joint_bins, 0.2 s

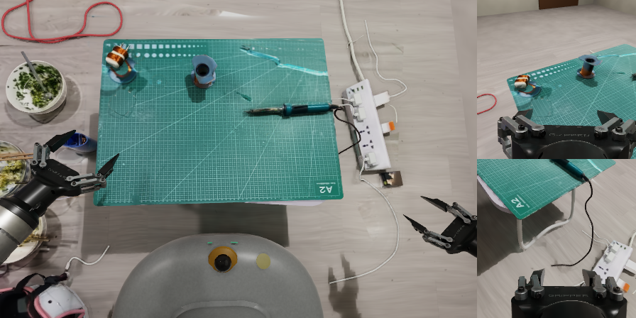R joints -101 50 57 89 0 7 -50, 262 -464 351, 51 35 -79, 73 -65 18, 59. L joints 89 -60 -37 -107 -17 15 25, 403 251 424, 74 -41 -53, -48 -88 0, 98. Camera 293 7 989, 13 -7 -99, -1 -100 7

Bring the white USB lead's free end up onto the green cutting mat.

127 118 118 108 108 158 130 114 104 130 143 140 131 131 135 236
